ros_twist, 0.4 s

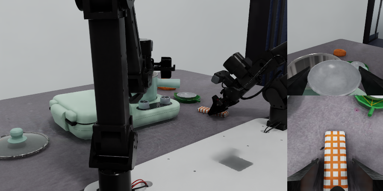R 208 -254 12, 63 15 -76, 24 -97 0, 55. L 284 -11 192, 69 -72 -2, -72 -69 0, 78. Camera -440 593 361, 75 -61 -27, -63 -78 0

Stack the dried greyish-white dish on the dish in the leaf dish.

right_twist: {linear: {x: 0.000, y: 0.002, z: 0.037}, angular: {x: 0.00, y: 0.01, z: 0.00}}
right_gripper: {position: 0.058}
left_twist: {linear: {x: 0.000, y: 0.000, z: 0.000}, angular: {x: 0.00, y: 0.00, z: 0.00}}
left_gripper: {position: 0.065}
